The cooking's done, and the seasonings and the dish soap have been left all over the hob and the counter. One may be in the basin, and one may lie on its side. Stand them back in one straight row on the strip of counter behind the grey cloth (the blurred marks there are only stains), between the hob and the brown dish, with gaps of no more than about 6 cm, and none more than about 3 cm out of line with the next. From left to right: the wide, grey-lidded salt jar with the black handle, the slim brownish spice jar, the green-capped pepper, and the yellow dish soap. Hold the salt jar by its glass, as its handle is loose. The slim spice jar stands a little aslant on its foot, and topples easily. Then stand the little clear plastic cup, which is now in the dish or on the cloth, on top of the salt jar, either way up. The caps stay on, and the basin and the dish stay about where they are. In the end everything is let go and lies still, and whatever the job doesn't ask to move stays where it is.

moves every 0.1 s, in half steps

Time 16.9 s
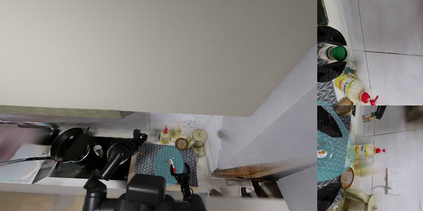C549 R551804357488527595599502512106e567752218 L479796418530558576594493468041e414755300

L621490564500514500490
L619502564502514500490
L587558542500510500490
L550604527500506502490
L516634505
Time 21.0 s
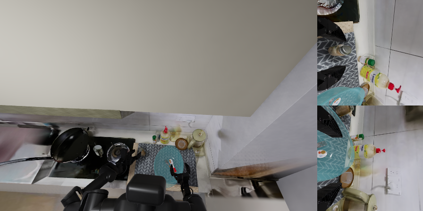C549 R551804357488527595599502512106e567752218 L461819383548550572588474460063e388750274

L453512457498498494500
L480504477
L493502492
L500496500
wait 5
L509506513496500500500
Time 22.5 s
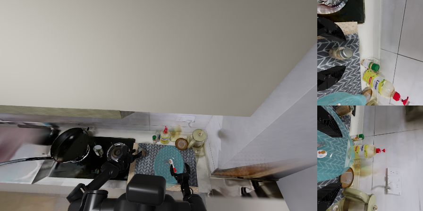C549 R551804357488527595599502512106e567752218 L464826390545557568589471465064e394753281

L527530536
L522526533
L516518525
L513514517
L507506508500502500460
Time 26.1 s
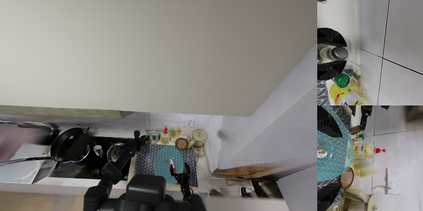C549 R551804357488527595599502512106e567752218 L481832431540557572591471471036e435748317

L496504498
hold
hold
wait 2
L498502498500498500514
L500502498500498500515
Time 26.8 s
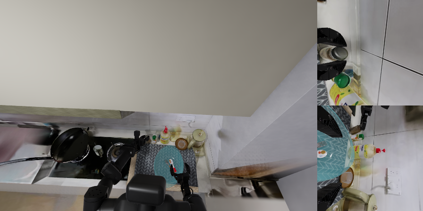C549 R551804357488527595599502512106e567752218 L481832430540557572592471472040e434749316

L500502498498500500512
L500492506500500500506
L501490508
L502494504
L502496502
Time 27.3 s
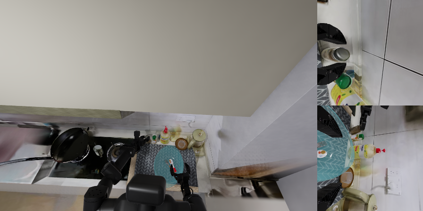C549 R551804357488527595599502512106e567752218 L480833430540558571592472472049e434749316

hold
L493488488
L486478477
L477460456
L474446440
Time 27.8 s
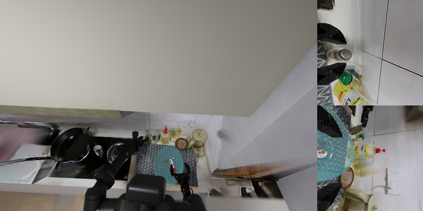C549 R551804357488527595599502512106e567752218 L476826425539558571592472473049e421753308

L455438427502498500500
L444436420500494500500
L413468434494480506507
L390492454493466511507
L381506460491460511511
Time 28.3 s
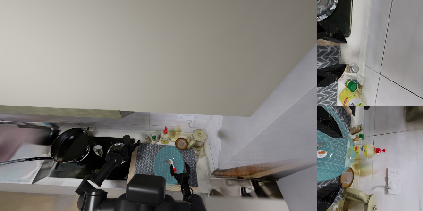C549 R551804357488527595599502512106e567752218 L454817410521563575597477493055e402755291

L379510460491460511508
L379508462491460511510
L377508462491458511507
L377508464491458511510e501512460
L377508462491458511507e508514465
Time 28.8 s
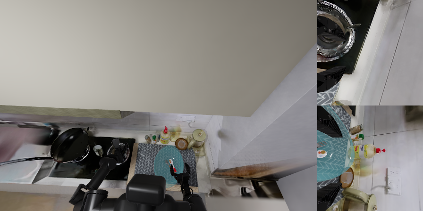C549 R551804357488527595599502512106e567752218 L421819400485569570594488532069e398756281

L379508462491456511510
L379508464491458511507
L381510464491458511511
L377510462491458511508
L393510465491464509510
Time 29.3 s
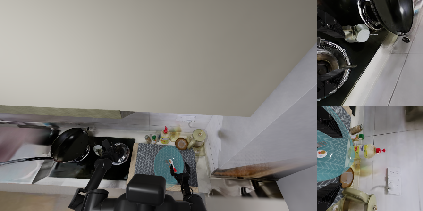C549 R551804357488527595599502512106e567752218 L389821391453571552576502565082e398757277

L402508471493468509506
L430506481496476506506e514508505
L451504485496482504500e514508505
L479504491498490500500
L492500499
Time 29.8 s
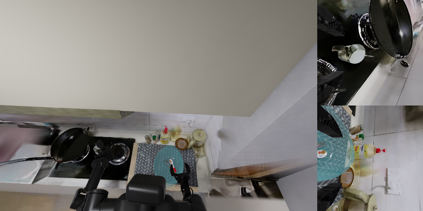C549 R551804357488527595599502512106e567752218 L375822387443571541564507576089e400758279

hold
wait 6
L491514509
L481528515
L474538524
L468544528
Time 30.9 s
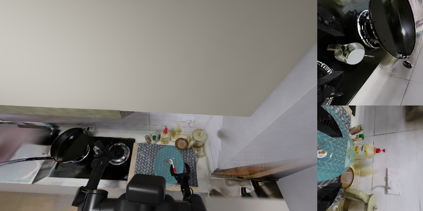C549 R551804357488527595599502512106e567752218 L371828390443571542564507576089e402757283

L466544526
L468540524
L471534522
L475530520
L483520515
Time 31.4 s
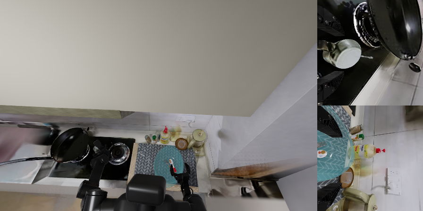C549 R551804357488527595599502512106e567752218 L363838396443571541564507577089e404756292

L489514511
L494504506500500500460
L500500502500500500460
L502498502500502500460
L502498502500502500460
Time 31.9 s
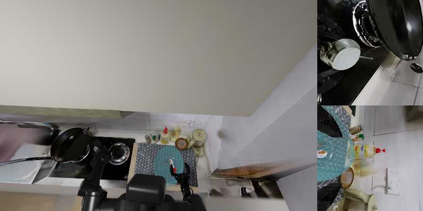C549 R551804357488527595599502512106e567752218 L362839396443571541564507577070e405755294

L500498502500500500460
L500498502500500502460
hold
hold
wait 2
L500474502
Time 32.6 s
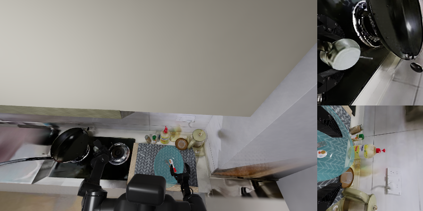C549 R551804357488527595599502512106e567752218 L363839396443571541564508576070e405755294

L500448502
L499406508502502500490
L501382510502504500490
L552414532504520502490
L600456547504534502490
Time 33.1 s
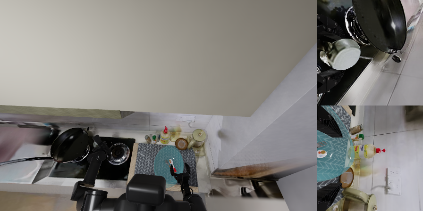C549 R551804357488527595599502512106e567752218 L370820400446571546571508570070e399754289

L632492547502544500490
L628494551502544500490
L628492551502544500490e521506521
L628490553502544500490e526504526
L630492553502542500490
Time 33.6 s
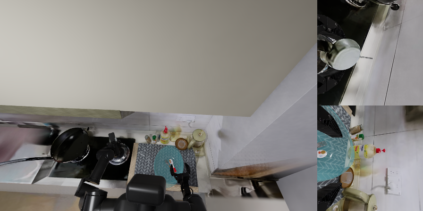C549 R551804357488527595599502512106e567752218 L404821411469572563593508536070e403754293

L628492553502542500490
L628494553502544500490
L628492553502544500490
L626492553502542500490
L628492553502542500490
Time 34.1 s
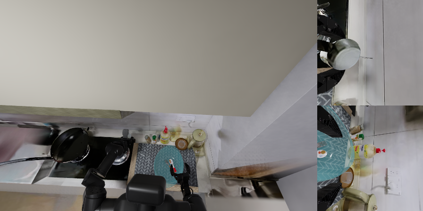C549 R551804357488527595599502512106e567752218 L437822423497572570600507497070e410751305

L626496551502540500490
L626498551502540500490
L583540538504526500490
L540580523504512502490
L504594502
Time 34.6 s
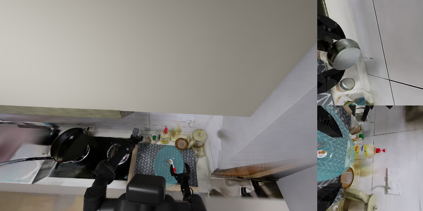C549 R551804357488527595599502512106e567752218 L459833431514571569596507473070e425747317

L500572498
L499532510
L500518506
L499504508
L500502502
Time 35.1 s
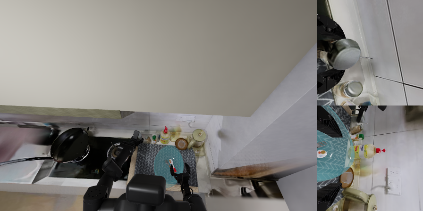C549 R551804357488527595599502512106e567752218 L459841432514570570596508474070e436745320

hold
hold
hold
L500502498500500500518
L500502498500500500518
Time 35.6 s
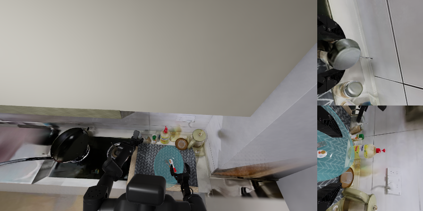C549 R551804357488527595599502512106e567752218 L459841432513570570596508474075e436745320

L500502498498500500516
L500502498498500500507
hold
hold
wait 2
R501502508497494490500 L497486488
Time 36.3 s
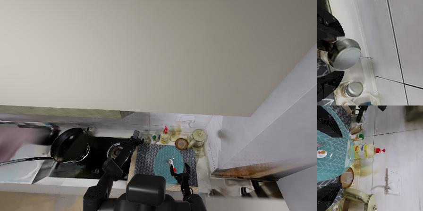C549 R551805357487528595599500513106e568752219 L459841431513571569596508474087e434745319

R503504516495488480500 L494472476
R504500530494480468492e573498535 L489450457
R505502536491474461492e584496548 L492434442
R503502542489468455488 L483418425504500498500
R503502544489468453491 L478412413
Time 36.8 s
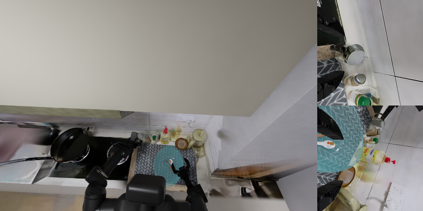C549 R553808364480543588589471535096e584751229 L455825417513571570596508475087e410751304

R505500548489468451491 L459428401506500496500
R503502546489466453494 L447440397509500491500
R503500548489466453494 L436454390510498493500
R503502548489468451500 L438454390510496493500
R501500548489466453500 L440454390510498493500
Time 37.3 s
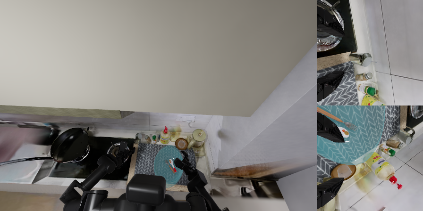C549 R555811374479561576559446560087e598749248 L443811395515564575597504477087e387747281

R501504546489466453500 L436454388510498493500
R509506547489468451500 L443460398506498496500e433424404
R505508546489468451500 L449468405504498496500e446422422
R507506548489468451500 L463474432504498496500
R507508544487468451500 L472486448502500500500
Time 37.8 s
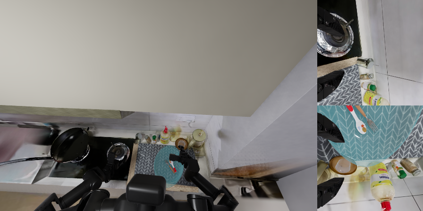C549 R556813384489578562512439578087e604744273 L429801372517558580598500479087e370729260

R509506547487468451500 L488492473
R509508547489468451500 L495500490
R507508548489468451500 L500498500
R507510546487468451500
R509506547487468451500
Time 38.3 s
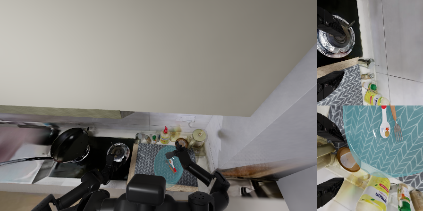C549 R559817395512585551458458581087e598740295 L428800369517557580598500479087e369725258

R509506545487468451500
R509506543489472457500
R507506540491476461500
R508504528494482470500
R503502520495486480500
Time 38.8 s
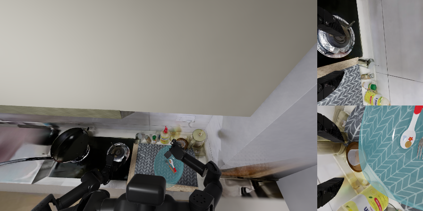C549 R560818403529583548432483571087e590737307 L428800369517557580598500479087e369725258

R505500512497494488500
R500498506
hold
hold
hold
R504514504506496496500
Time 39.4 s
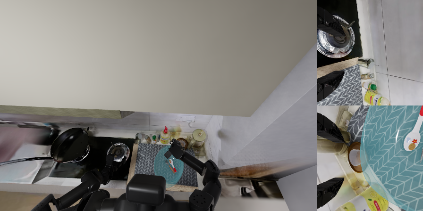C549 R561818405532581549429487569087e588737309 L428800369517557580598500479087e369725258

R509530507511490491500
R512556503515484487500
R514570503519480483500
R521576507513484485500
R525574512509490487500
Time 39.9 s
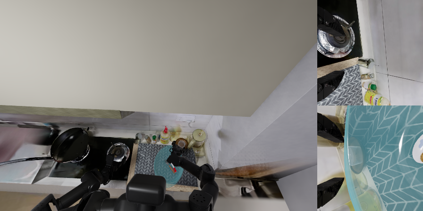C549 R565831410533568565418486556087e583743307 L428800369517557580598500479087e369725258

R530556526506496494500
R528552524
R528540528
R526534530
R520524523
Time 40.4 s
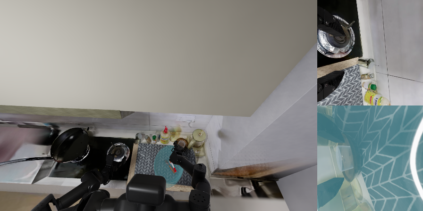C549 R571843417533567567417487555087e572746310 L428800369517557580598501479087e369725258

R515516513
R504510504500500500477
R500506498498500500477
R498504498498500500482
R498504498498500500493
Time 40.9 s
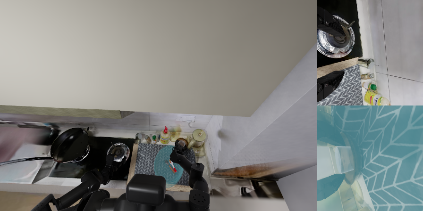C549 R573844418534567567418487555070e568747311 L428800369517557580598501479087e369725258

R498504496500500500494
R498504496500500500494
R498506496498500500504
R496504496
R498504496
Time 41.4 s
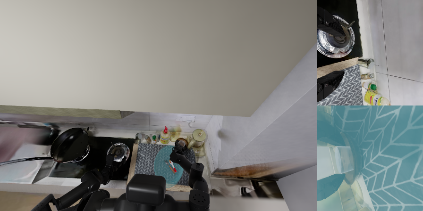C549 R573844418534567566418487555070e567747311 L428800369517557580598501479087e369725258

R498504496
R498504498
R498504498
R498502498
R498502498
R498502498
R496482496
R494462494
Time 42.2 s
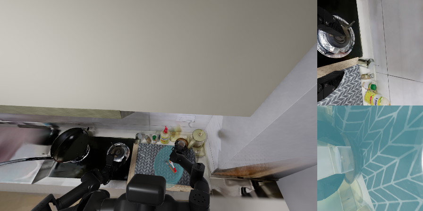C549 R572842417534568565418488556070e571746311 L428800369517557580598501479087e369725258

R492436501
R492418505
R486402507
R486396505
R478392504504496502500
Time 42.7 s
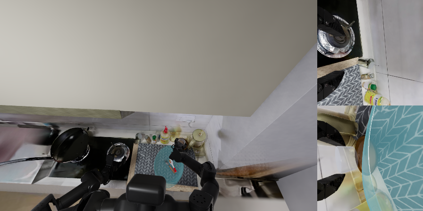C549 R569823415534568565417489555070e586739309 L428800369517557580598501479087e369725258

R472392502504496502500
R437418488504488502500
R402444479504478502500
R379476466502472500500
R375490463502470500500
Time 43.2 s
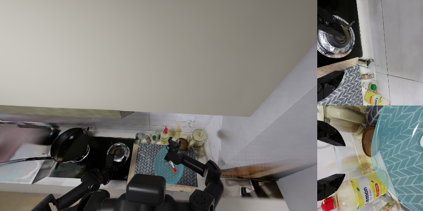C549 R548808409523567571410488541070e591736308 L428800369517557580598501479087e369725258

R369500457500468502500
R369500457500468502500
R369498459502468500500
R367498459502468500500
R369500459500468502500
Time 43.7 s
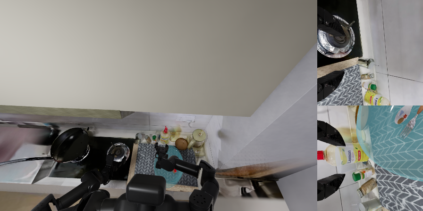C549 R514809398502567574402488513070e584740310 L428800369517557580598501479087e369725258

R369498459500468502500
R369496461500470502500
R367496461502470502500
R373506465502470500500
R379522464502470500500
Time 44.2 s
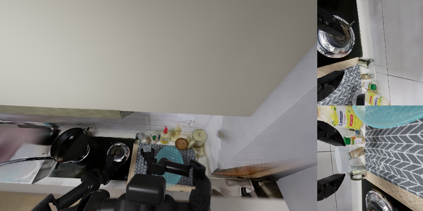C549 R480811386480567571402487485070e571744313 L428800369517557580598501479087e369725258

R414564478502480500500
R447604488500488500500
R483626493
R502622500
R508598501
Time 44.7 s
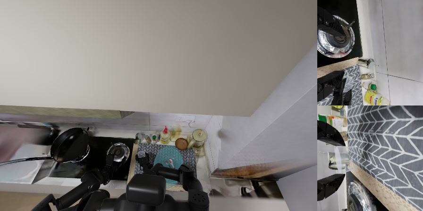C549 R470836384473567569404486476070e556751309 L428800369517557580598501479087e369725258

R508576499
R504544504
R504526504
R502510506
R502502504
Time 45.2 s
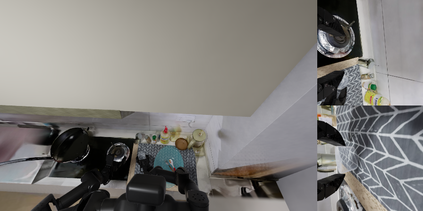C549 R470845384474567570404487477070e550754306 L428800369517557580598501479087e369725258

R504502502
R504502502
R504502502
R504502502
R504502502
R504502502
R504502502
R502502500500500500516
R502500500500500500516
R500498502500500500513
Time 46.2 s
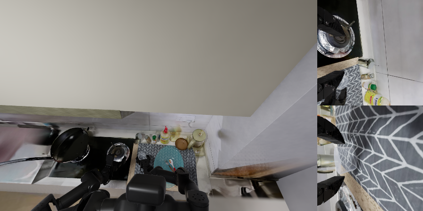C549 R471846384474567569404487477082e550754305 L428800369517557580598501479087e369725258

R498496502502500500505
R496496502
R496496502
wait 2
R503484490
R507470481
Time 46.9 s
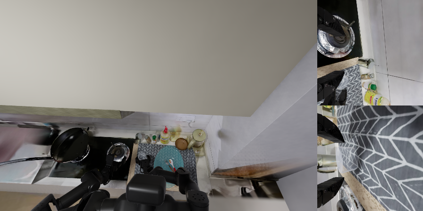C549 R471844382475567570403487477085e553754305 L428800369517557580598501479087e369725258

R512448467
R515430457
R526414446 L516514499
R536404441 L532526498
R569412461502500500500 L556546494500498498500
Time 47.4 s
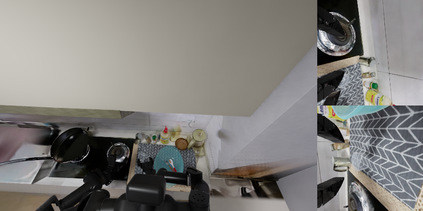C549 R479825370475567570403488477085e572750305 L432803368516557580598501479087e372731258

R593424481506502500500 L570556495
R612432494506504498500 L588568492498496496507
R610434492506504496500 L594572495498496498507
R612434496506504496500 L598574493500498498509
R614440494506504498500 L596574493500498498506
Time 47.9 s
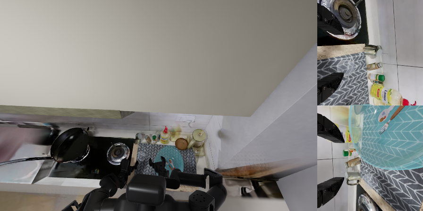C549 R507808368480564574402492480085e597738298 L453821367514557581598501482095e390751257

R620448494506504498500 L586566492498498498506
R622458491506504496500 L574556495
R626470491508504495500 L554540498e558532498
R626478489506504496500 L540532497e546524497
R631492487504504496500 L518516499
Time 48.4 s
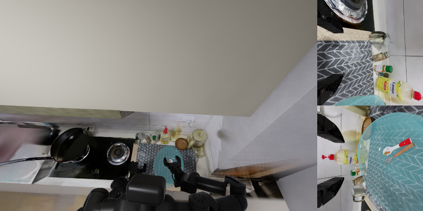C549 R538800366484560578402496483085e616721282 L467832365514558581598501482099e404761257

R630494489506504496500 L508506499
R619502488506506496500 L504500502
R607504488504506496500
R580504490
R560502494502502496500
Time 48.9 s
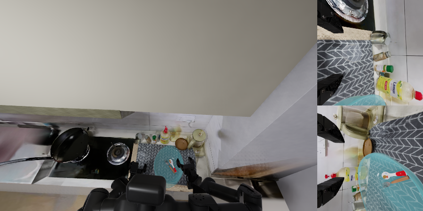C549 R563799364488558581401499486085e623709270 L468832365514558581598501483099e405761257

R530500498
R514504497
R502500500
hold
L501508516
L504518532
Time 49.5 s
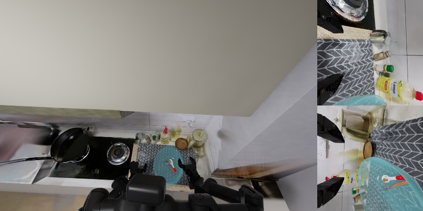C549 R565799364488557581401500486085e624708269 L468834367514558580598500482099e406762259

L505528550
L506534558
L504534556
L506534552
L505532544
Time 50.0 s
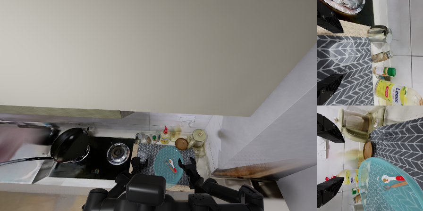C549 R566799364488557581401500486085e624708269 L470842380514557581598500482099e415765268

L505528540
L502518530
L501512520
L501506508500498500465
L500502502500500500465
